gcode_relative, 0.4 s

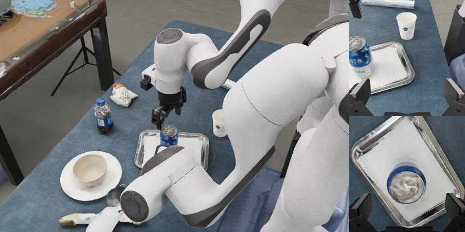R 453 83 167, 2 -2 -100, -23 -97 1, 85. L 320 252 196, 2 -83 -56, -100 0 -2, 85. Camera 68 855 1035, 31 -64 -70, -90 -43 0

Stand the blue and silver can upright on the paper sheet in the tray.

T1 G91 G1 X1.1 Y0.1 Z1.1 A0.2 B-0.1 C-0.2 S85.0
